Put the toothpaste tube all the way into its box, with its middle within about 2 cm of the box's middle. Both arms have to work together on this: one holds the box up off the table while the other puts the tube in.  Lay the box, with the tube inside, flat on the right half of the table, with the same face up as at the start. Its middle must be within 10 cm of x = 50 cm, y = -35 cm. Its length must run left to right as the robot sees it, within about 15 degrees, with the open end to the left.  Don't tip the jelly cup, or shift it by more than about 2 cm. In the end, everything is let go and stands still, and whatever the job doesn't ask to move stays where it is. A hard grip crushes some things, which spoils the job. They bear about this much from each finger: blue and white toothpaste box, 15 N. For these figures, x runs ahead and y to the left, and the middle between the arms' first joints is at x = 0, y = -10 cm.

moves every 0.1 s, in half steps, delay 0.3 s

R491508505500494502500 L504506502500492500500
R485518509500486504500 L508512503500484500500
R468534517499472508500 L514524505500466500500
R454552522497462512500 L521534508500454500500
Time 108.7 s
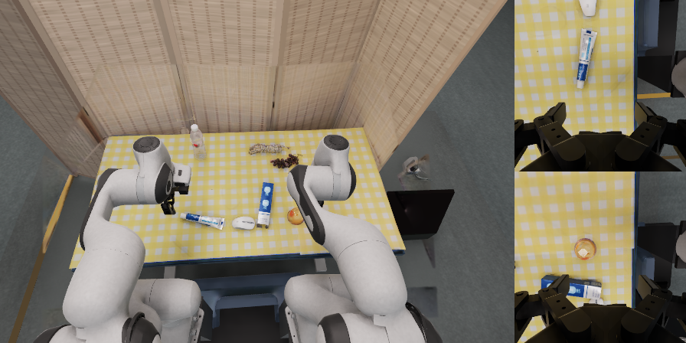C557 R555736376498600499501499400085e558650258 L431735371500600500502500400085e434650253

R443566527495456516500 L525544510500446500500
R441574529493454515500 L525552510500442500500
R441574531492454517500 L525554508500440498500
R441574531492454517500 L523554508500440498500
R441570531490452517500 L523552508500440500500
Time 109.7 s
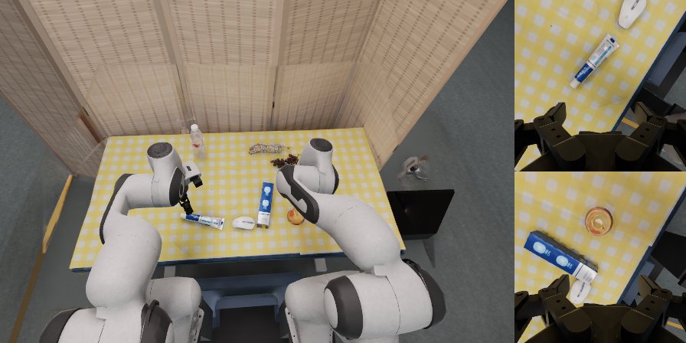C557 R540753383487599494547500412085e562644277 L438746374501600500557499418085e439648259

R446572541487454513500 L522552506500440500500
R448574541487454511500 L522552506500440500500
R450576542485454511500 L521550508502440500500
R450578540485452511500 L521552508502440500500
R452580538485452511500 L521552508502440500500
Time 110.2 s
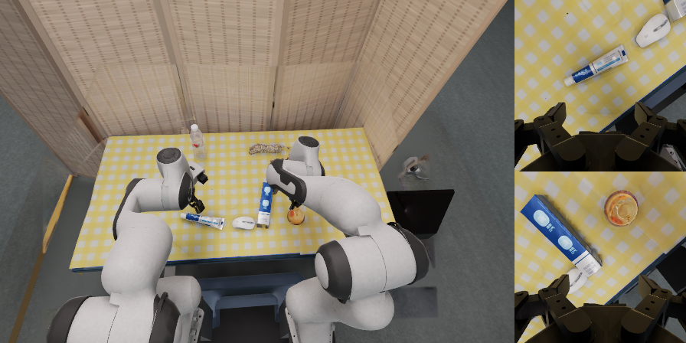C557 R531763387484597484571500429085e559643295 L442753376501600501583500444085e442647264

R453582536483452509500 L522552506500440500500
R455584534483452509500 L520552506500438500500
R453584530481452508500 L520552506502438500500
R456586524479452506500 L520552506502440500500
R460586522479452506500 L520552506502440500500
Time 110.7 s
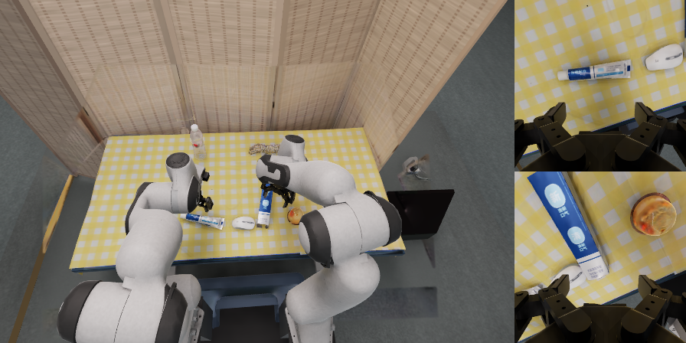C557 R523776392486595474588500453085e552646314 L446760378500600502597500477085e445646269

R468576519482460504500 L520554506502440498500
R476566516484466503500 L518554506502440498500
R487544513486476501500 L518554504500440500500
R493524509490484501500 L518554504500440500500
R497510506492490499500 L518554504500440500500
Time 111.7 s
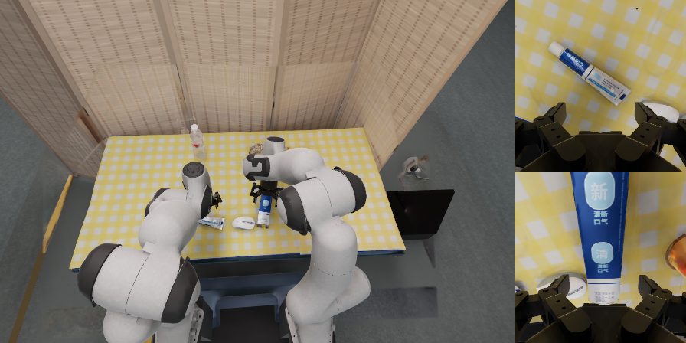C557 R515793397492591460599501484085e543656335 L453776381498600503587500549085e448644284

R500506502 L515552507500442500500
R500504502 L517552508500442500500
L517552510500442498500
L519550510500444498500
L519538508500458496500
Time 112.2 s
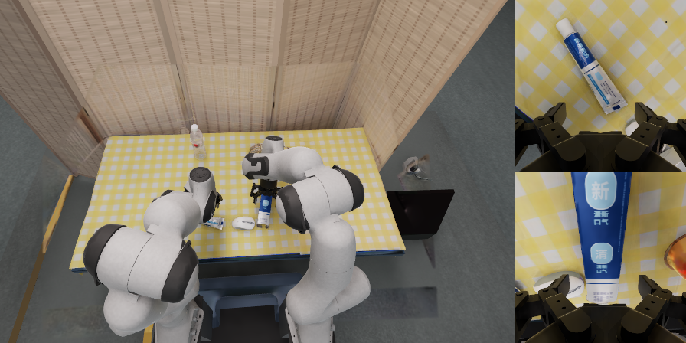C557 R516794397494590458599500486085e542657336 L455784381496600503564501577085e447644294

L519534508501464494500
L517528508500468496500
L516528505500470496500
L518526506500470496500
L516520503500478496500
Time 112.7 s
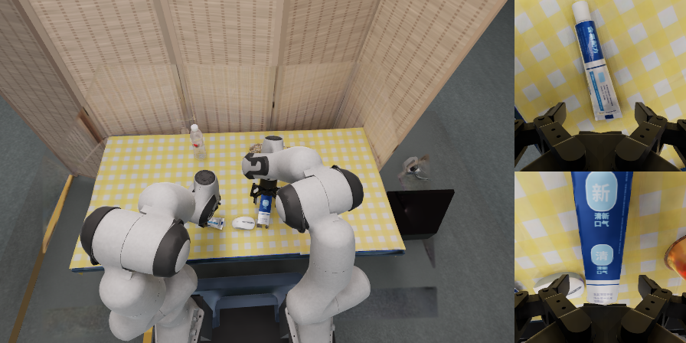C557 R516794397494590457599500486085e542657337 L456791382494600502539501592085e441645304

L516520503500478496500
L512520503500478496500
L508518505500480496500
L510516503500486496500
L510510501500492496500
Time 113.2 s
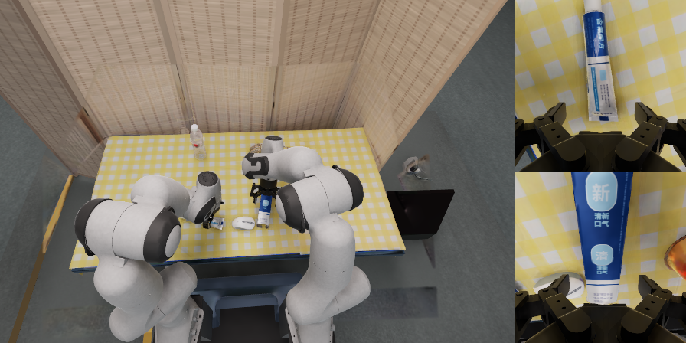C557 R516794397494590457599500486085e542657337 L457795382494600501525501597085e436646310

L512508501
L510504501
L508504501
L506504501
L504502500
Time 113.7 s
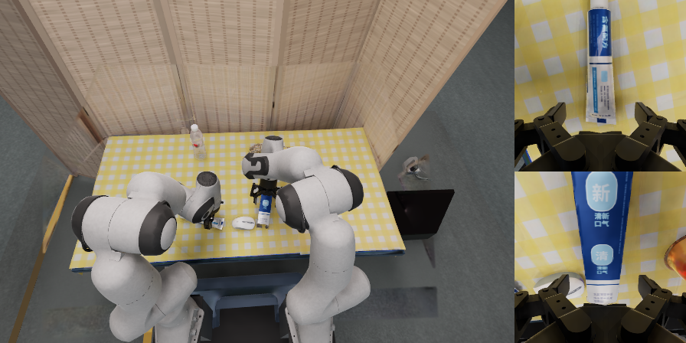C557 R516794397494590458599500486085e542657337 L457796383495600500518501598085e433646313

R500500496
R500502496
R500502496
hold
hold
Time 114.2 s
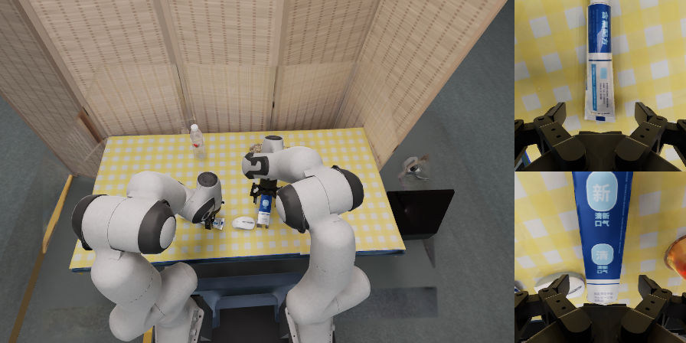C557 R515793397494590458599500486085e542657336 L458797383495600501517500598085e432647314

hold
hold
hold
hold
R500514502 L500518500
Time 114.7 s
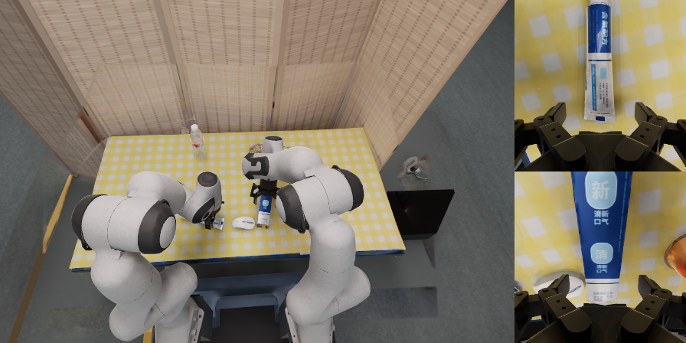C557 R516794397494590457599500486085e542657336 L458797383495600501517500598085e432647315

R500526502 L500532500
R498536502502498500500 L502542498
R497534506 L506538499
R495538508 L508534499e500516540
R495538510 L506528503e515514532
R495538512 L506524503500496500500
R495536512 L506520503
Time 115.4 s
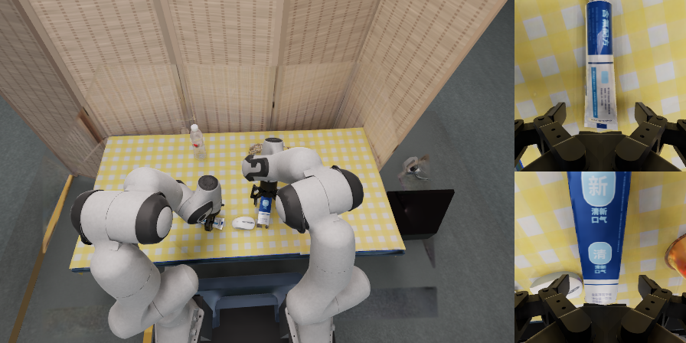C557 R516795395495590457599499486085e542657337 L457801382495600501518500598085e429649319

R495532512 L506516503
R495532512 L504516504
R495532514 L502518504
R495532514 L502518504
R495528514 L504514502
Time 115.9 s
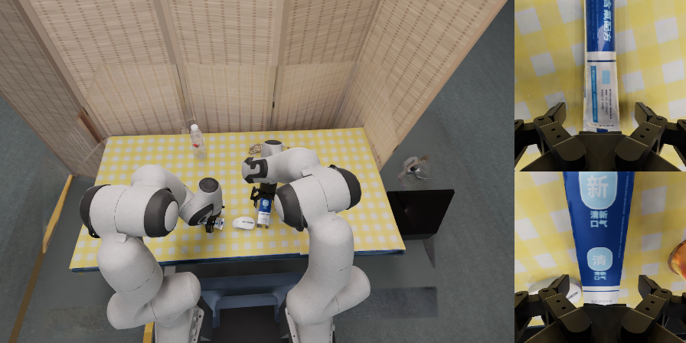C557 R516798395495590457599499486085e541659338 L458806382495600501518500598085e432651324

R495524514 L504508502
R495522514 L504504502
R493520513 L504502504
R493518511 L504500504
R495512512 L504502502
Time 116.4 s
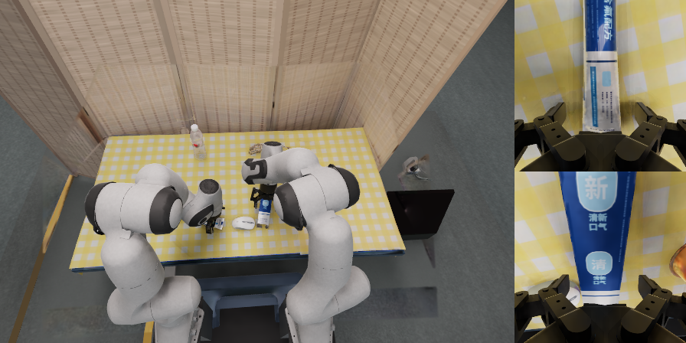C557 R516800395496590458599498487085e541659339 L457808382495600501518500598085e433652326

R495506510
R497502508
R497498506
R498496502
R498496498
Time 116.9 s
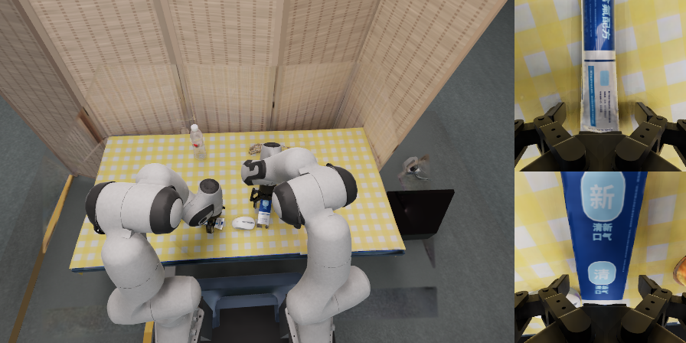C557 R516803396496591458599499488085e540661341 L458808383495600501518500598085e433652326

R500498496
R500498496
R500498496
R500498496
R500498496
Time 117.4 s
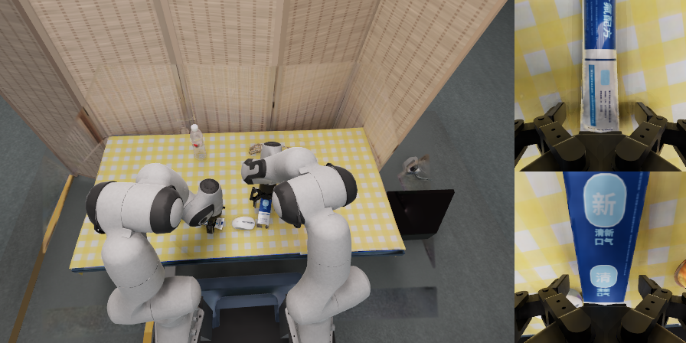C557 R515803397495591458599500487085e540661341 L458808383495600501517500599085e433652326

R500498496
R500498496
R502498496
R502498496
R502498496
R500498496
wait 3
R500498498500500500467 L498498500500498500460
R500496498500500500467 L498498500500498500460
R500496498500500500471 L500496500500500500460
R500496500500500500481 L500496500500500500460
R500496500500500500489 L500496500500500500460e521496490
R500496500 L500496500500500500460e525496488
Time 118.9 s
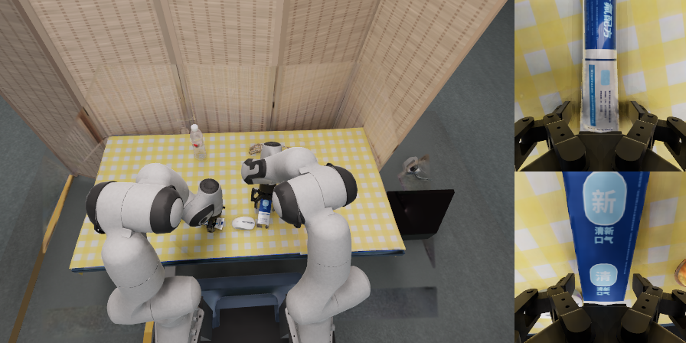C557 R515803397495591458599500487067e540661341 L458808383495600501516500599066e434652326

R508486501500504500500 L500482500500514502460
R516476501500508500500 L504470504500528500460
R530454503500516500500 L501442508500542500460
R542436502500522500500 L497418512502554500490
R550422501500528498500 L493398511500560504490
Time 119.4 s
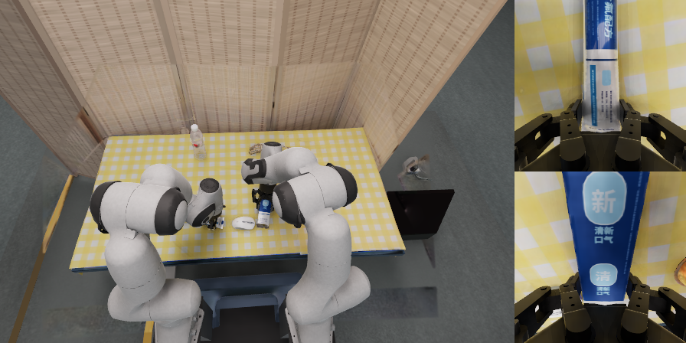C557 R515802397494590458599500487052e541661341 L459808383495600500511500599044e436651325

R554416499502530498500 L487388509499564506490
R545426496502526498500 L486400503499558506490
R535440493500524496500 L486414499499552506490
R521464492500516496500 L485444493498540504490
R509486493500512496500 L485468489498530504490
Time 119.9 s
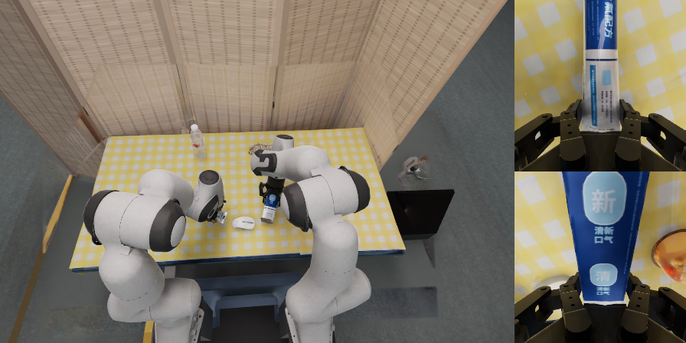C557 R523791399488590458597501475052e546656336 L461796387498600502534499594043e437647315

R503498492500508496500 L485484487496522504490
R503504494498506496500 L485492485496520504490
R502504496498506496500 L486494483496518504490
R500504498500506496500 L487494485496518504490
L487494487498516504490
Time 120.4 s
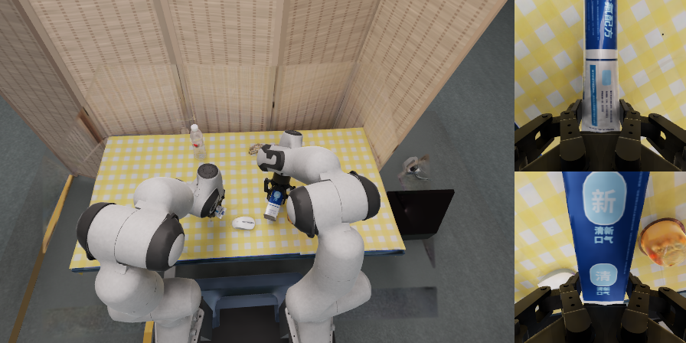C557 R526785398486590460595502469052e549653331 L461788388498600504545497589043e438645306

L491492491498512504490
L492494495500508502490
L496496498
hold
hold
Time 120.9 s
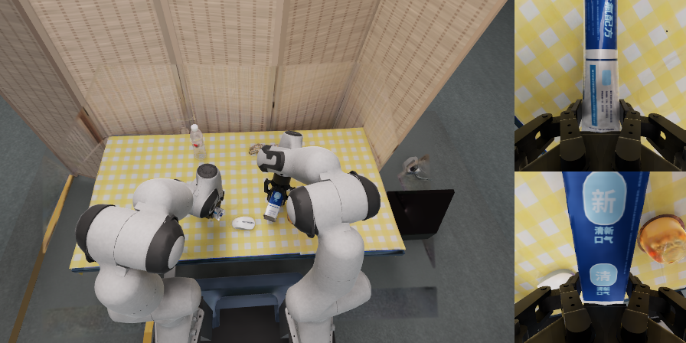C557 R526785397486590459594500467052e549653331 L460787386496600502550500586043e439645305

hold
L504502502
L502502502
L502502502
L502502502
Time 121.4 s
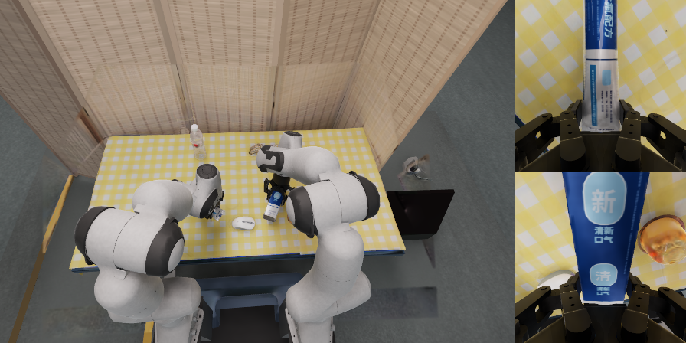C557 R526785398486590460594500467052e548653330 L459787386496600502552500585043e439644304

L502502502
L502502502
L502502502
L502502502
L502502502
L502502502
L502502502
L502502502
R503500506500506500500 L503502506500508500490
R507498511500514500500 L505502511500518500490
R510498521500528500500 L508502519500534500490
R511496529498540502500 L512502525500546498490
R513496535498546502500 L513502531500554498490
R514496541498550502500 L515504534500558498490
R514496545500552502500 L515506535500560498490
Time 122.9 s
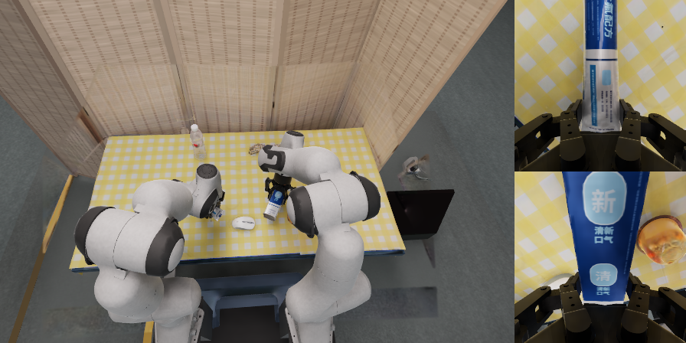C557 R527785399484591462592499460052e549652330 L459787386496600503560500580043e439644304

R514496547500552504500 L515506537500560498490
R514496547500552504500 L515506537500560498490
R514498545498550504500 L515506537500560500490
R514498545498550502500 L513506537500560500490
R512498547498550502500 L511506537498560500490
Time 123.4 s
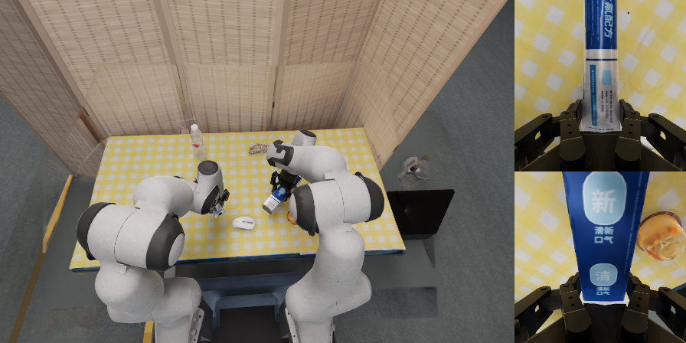C557 R530784405473591469575500434052e551652331 L461786390498600503584500555043e438645307

R512500547498552502500 L511506537498562500490
R512500547498552504500 L509506537498562500490
R514502545498552504500 L509508537498560502490
R516502546498552502500 L507508537498560502490
R516504544498552502500 L505506535498560502490
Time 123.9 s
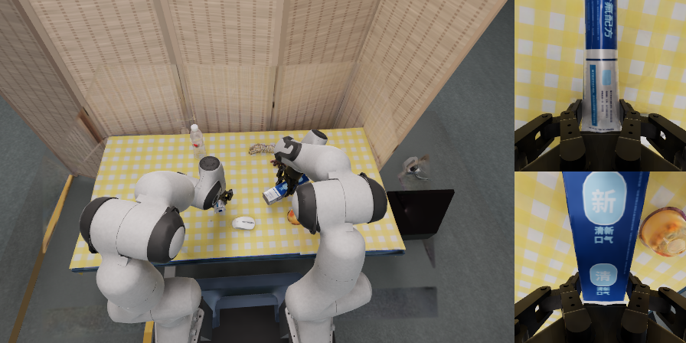C557 R533783412464591479550500413052e552652331 L464786395500600504598499521043e438646311

R516506542498550502500 L505506535498560502490
R513506535498544502500 L505506535496562504490
R511506529498536502500 L507504533496562504490
R508506521500524502500 L507504533496562504490
R505506512500514504500 L507504533496560504490
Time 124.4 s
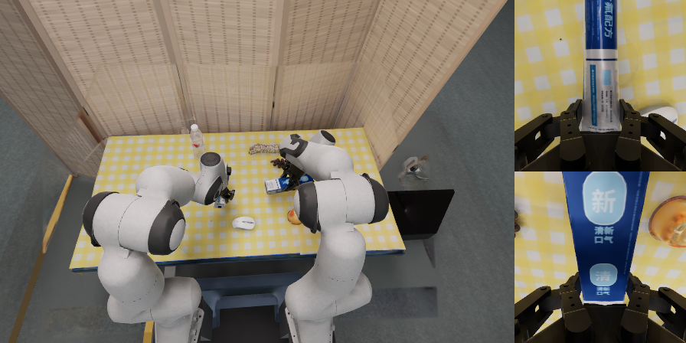C557 R536782420459591492520500402052e553652331 L466786400502600504599499485043e437647315

R501506508500508504500 L507506533496560504490
R501506506 L507506535496560504490
R501506506 L507506535498562502490
R501506506 L507506535498562502490
R501506506 L505506533496562504490
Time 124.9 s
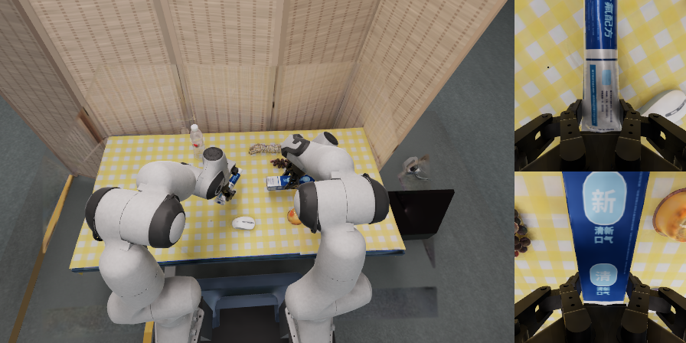C557 R537782422458591497509500400052e553652331 L468786405502600503587500450043e436649319

R500506504 L505506533496560504490
R498506504 L507506535496560504490
R496506504 L507506535498560504490
R496504504 L505506535498562504490
R497502506 L505506533498558504490
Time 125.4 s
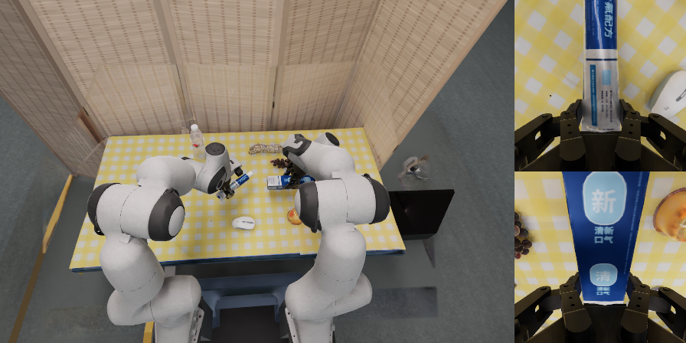C557 R538782422457590497507500400052e554652331 L470786410502600502562500422043e435651323

R499500506 L502506526496544502490
R501498506 L502506524496540502490
R501498506 L500506524498540504490
R502498504 L500506524498540504490
L502506522498538504490
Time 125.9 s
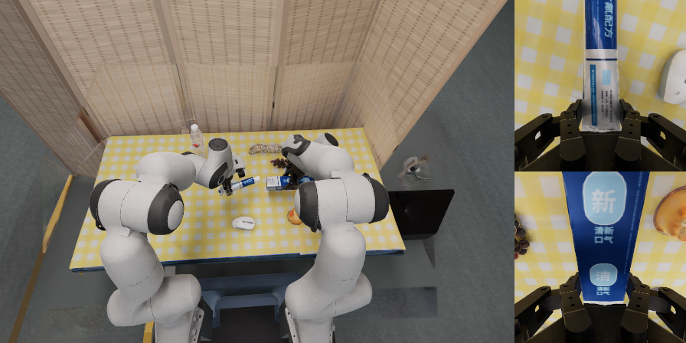C557 R537783422457590497507500400052e554653332 L472786414502600501534500406043e434653327

L500506522498536504490
L498506518498526502490
L497506514496516502490
L495506510496508502490e503508512
L493504507498506504490e503506510
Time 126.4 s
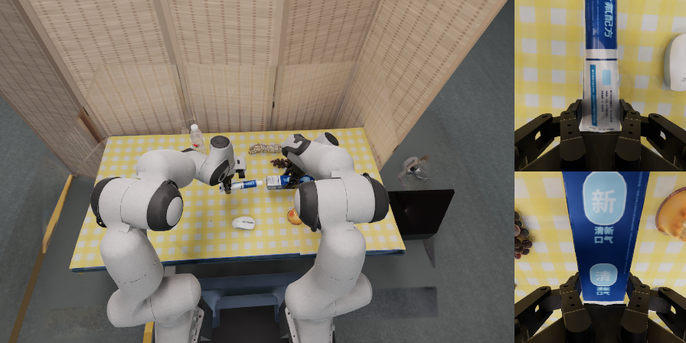C557 R537783423457590497507500400052e554653332 L473786417502600501513501401043e433654330

L493504507498504504490
L495504506
L495504508
L497504506
L498504504
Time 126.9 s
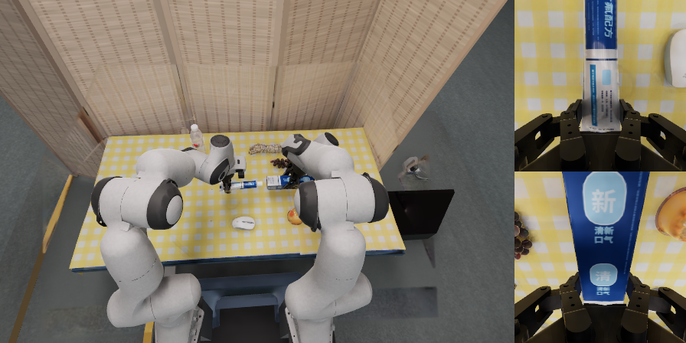C557 R537783423457590497507500400052e554653332 L473787417502600501509500400043e433654331

hold
hold
hold
hold
hold
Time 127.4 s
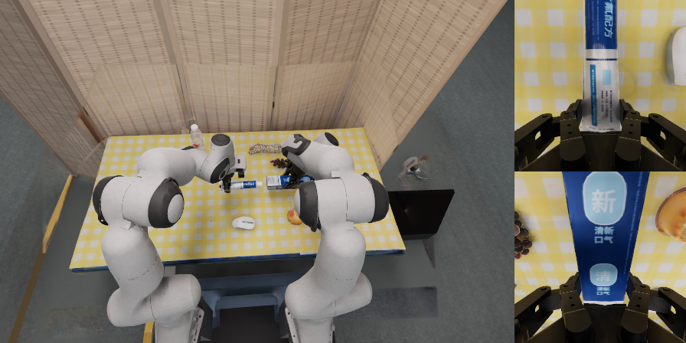C557 R537783423457590497507501400052e554653332 L472787418501600500507500400043e433655332

L512500505500500498490
L525502510
L539502512
L549504509
L558504507
L564504506
L570504506
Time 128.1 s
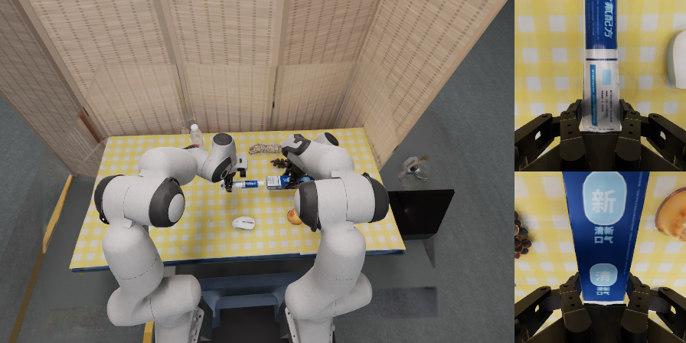C557 R537783423457590497507500400052e554653332 L475787419501600500506500400043e434656333

L576504509
L583504510
L591504510
L567504510
L563506510
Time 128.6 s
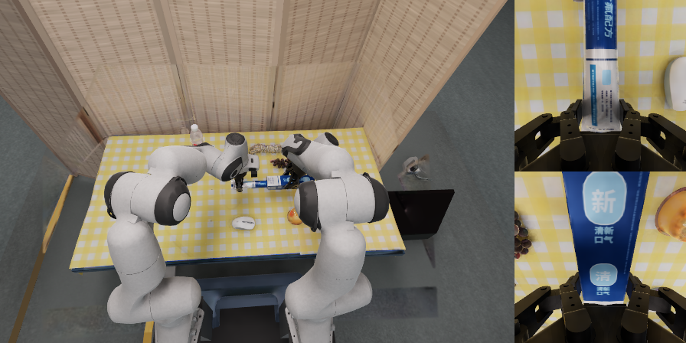C557 R537783423457590497507500400052e554653332 L488787420501600500505500400043e437658336

L555506511
L551504511
L539504510
L535504507
L532504507
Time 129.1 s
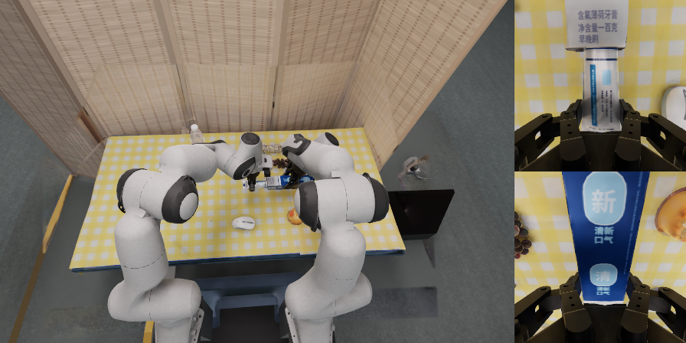C557 R537783423457590497507500400052e554653332 L501787421502600500505500400043e441661340

L530504507
L528504507
L524504504
L524504504
L522504504
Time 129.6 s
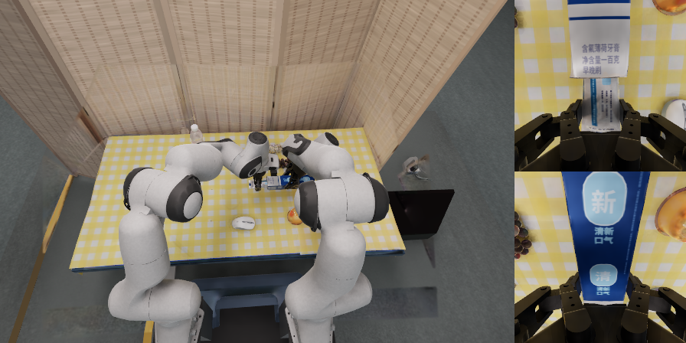C557 R537783423457590497507500400052e554653332 L507788421502600500505500400043e443663342

L524504504
L520504504
L514504503
L508504503
L506504501
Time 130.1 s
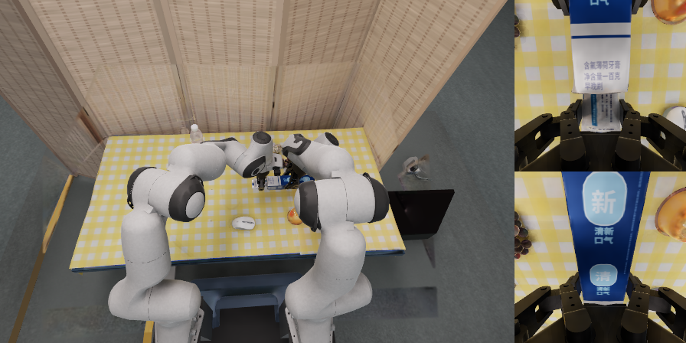C557 R537783423457590497507500400052e554653332 L510788422502600500505500400043e445665343

L504504500
L504504500
L502504500
hold
hold
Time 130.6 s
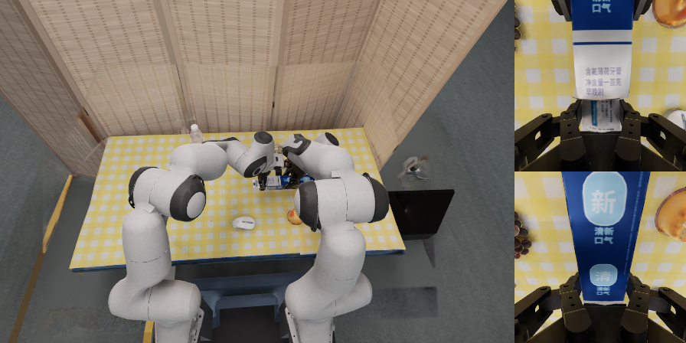C557 R537783423457590497507500400052e554653332 L511788422502600500506500400043e445665343

hold
hold
L492502499501500494525
L482502498501500490525
L462502497502498478525
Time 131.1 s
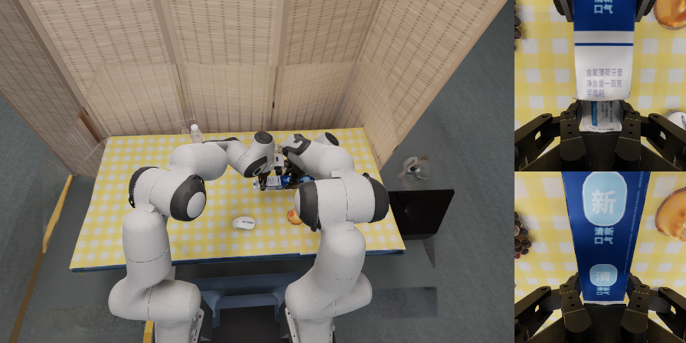C557 R537783423457590497507500400052e554653332 L512788422502600500507500400043e445665343

L450502493503496470517
L453500488503498472508
L451494482502500474500
L460488478504500476500
L468482475506502478500
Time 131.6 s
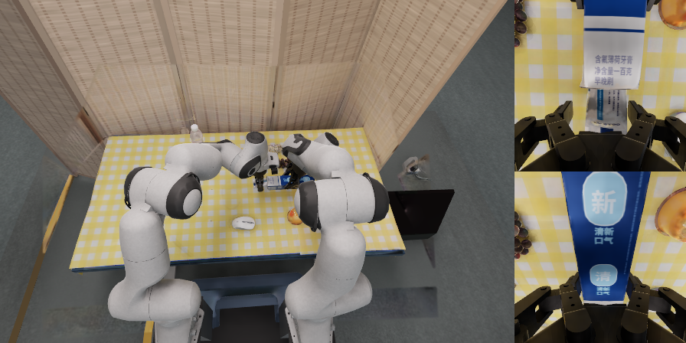C557 R537783423457590497507500400052e554653332 L508790424509600500510499401068e441665344

L470480475506502480500
L470480475507502485500
L470480477507502487500
L470480479507502487500
L470482479507502487500
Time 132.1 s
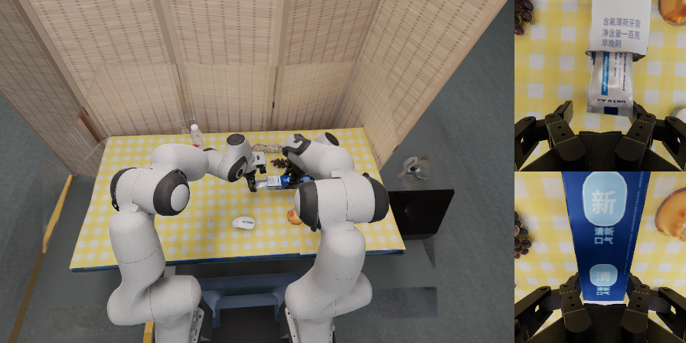C557 R537783423457590497507500400052e554653332 L502791424522598500513497401068e433665344

L474482480507502491500
L478484480507502495500
L484484480506504497500
L490482483506504499500
L490482483506504499500
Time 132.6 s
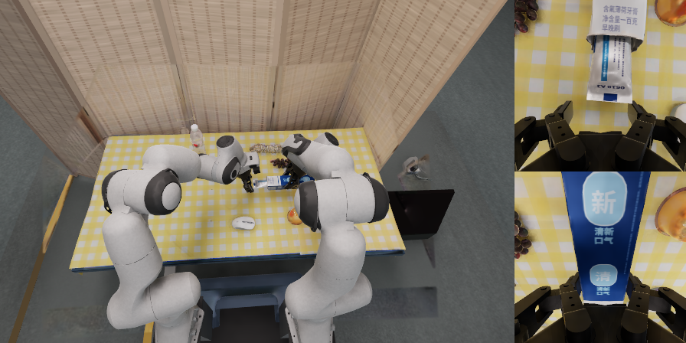C557 R537783423457590497507500400052e554653332 L499791423529596501514497401068e429664343

L487484485
L487490485
L491496489
L497500494
hold
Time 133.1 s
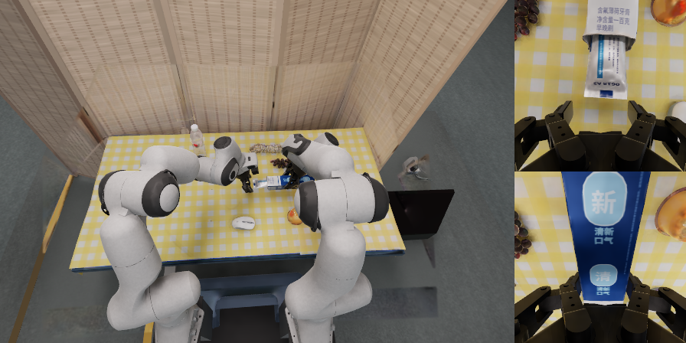C557 R537783423457590497507500400052e554653332 L498789422530595503512499401068e428662341

L504504502
L506502505
L506502505
L506502505
L505502507
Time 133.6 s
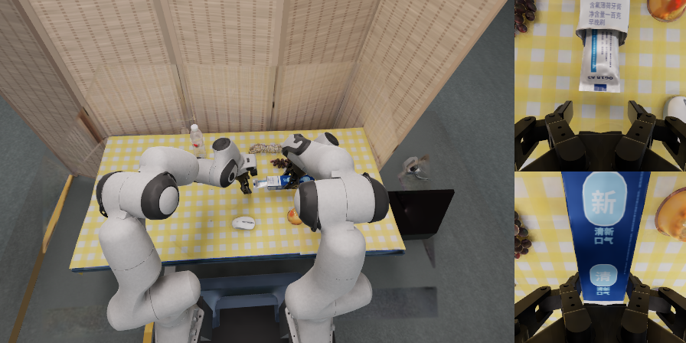C557 R537783423457590497507500400052e554653332 L497788420529596503512500401068e429660339

L503502506
L503502506
L503502506
L503502506
L504504504
L504504502
L504504502
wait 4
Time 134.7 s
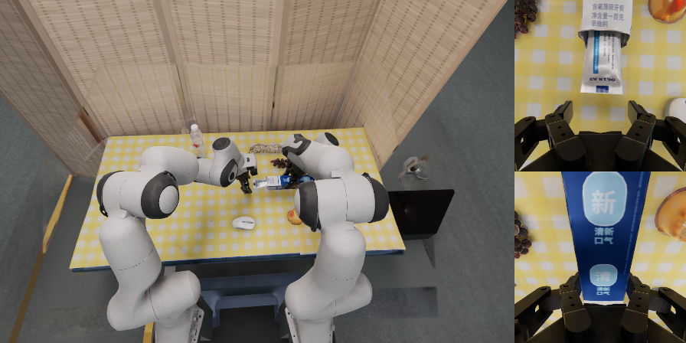C557 R537783423457590497507500400052e554653332 L497788421530595503512500401068e428661340

hold
L502500498500500500460
L506500499500500500460
L516500499500500500460
L528500503500500500460
